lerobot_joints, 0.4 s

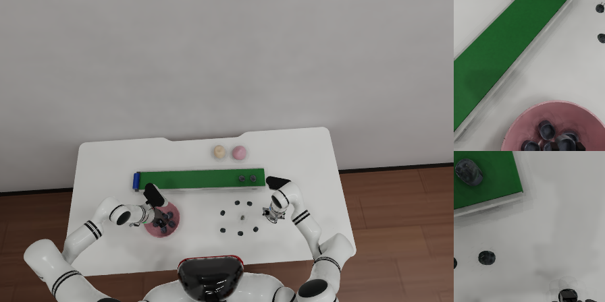R joints 28 105 -109 -80 37 91 47, 295 -237 40, -1 0 -100, -27 -96 0, 1. L joints -35 -75 137 89 -73 -55 13, 320 203 88, 11 -24 -96, -83 -56 5, 24. Camera 65 -43 1296, 40 -2 -92, -8 -100 -1
{"right_j1.pos": 28.1, "right_j2.pos": 104.8, "right_j3.pos": -108.9, "right_j4.pos": -80.0, "right_j5.pos": 36.5, "right_j6.pos": 91.1, "right_j7.pos": 46.8, "right_grip.pos": 1, "left_j1.pos": -34.8, "left_j2.pos": -74.9, "left_j3.pos": 137.2, "left_j4.pos": 89.3, "left_j5.pos": -73.2, "left_j6.pos": -55.2, "left_j7.pos": 13.1, "left_grip.pos": 39}

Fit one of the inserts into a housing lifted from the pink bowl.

{"right_j1.pos": 30.9, "right_j2.pos": 110.9, "right_j3.pos": -105.1, "right_j4.pos": -84.7, "right_j5.pos": 32.7, "right_j6.pos": 99.3, "right_j7.pos": 68.2, "right_grip.pos": 0, "left_j1.pos": -37.3, "left_j2.pos": -79.6, "left_j3.pos": 142.0, "left_j4.pos": 112.1, "left_j5.pos": -54.6, "left_j6.pos": -64.2, "left_j7.pos": -14.3, "left_grip.pos": 28}
